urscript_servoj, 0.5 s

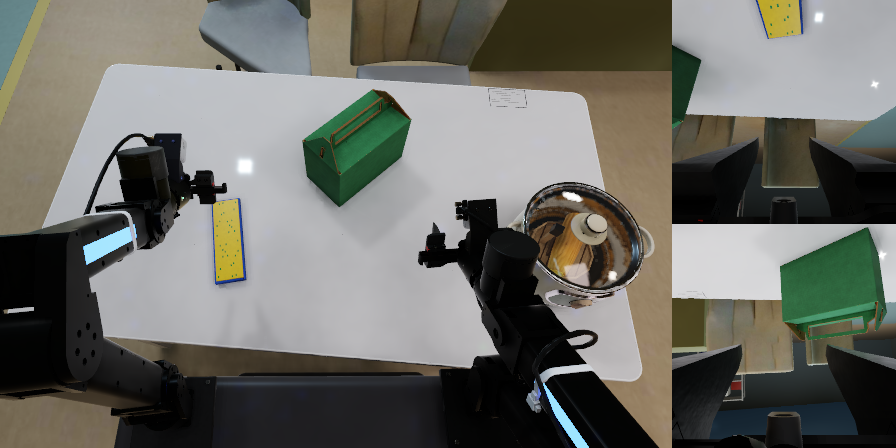R joints 6 43 8 5 0 -1, 268 -224 258, 83 8 -56, -7 100 5, 69. L joints 4 93 38 11 7 3, 394 256 239, 70 -3 -72, 4 100 -1, 49. Camera -3 -4 912, 40 -2 -92, -4 -100 0
servoj([0.0978, 0.7471, 0.1470, 0.0805, 0.0001, -0.0115]) # right
rq_move(46) # right
servoj([0.0709, 1.6160, 0.6686, 0.1852, 0.1268, 0.0441]) # left
rq_move(106) # left

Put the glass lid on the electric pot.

servoj([0.1024, 0.7347, 0.1442, 0.0893, 0.0115, -0.0028]) # right
rq_move(44) # right
rq_move(103) # left
